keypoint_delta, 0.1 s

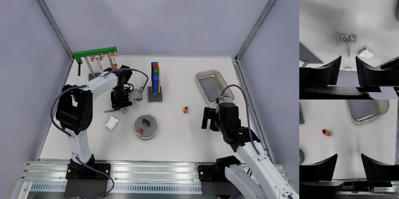R 301 751 329, 5 71 71, 100 0 -8, 84. L -189 797 449, 0 100 0, 17 0 -99, 48. Camera 854, -1 85 52, 100 1 0

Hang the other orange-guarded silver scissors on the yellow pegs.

R500500500495500501504500500 L508513502471501513472497494
